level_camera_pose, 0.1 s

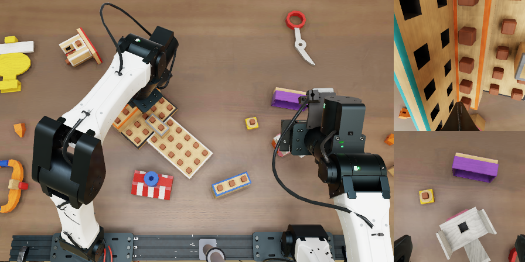R 243 699 225, 0 83 57, 100 -1 2, 88. L -159 782 323, -36 93 6, 69 31 -65, 0. Camera 896, 1 96 29, 100 -1 0
R561675306500583557600499502088 L460696331464593506569531435000

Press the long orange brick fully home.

R561674307500582557600500501088 L461699332463592508567533433000
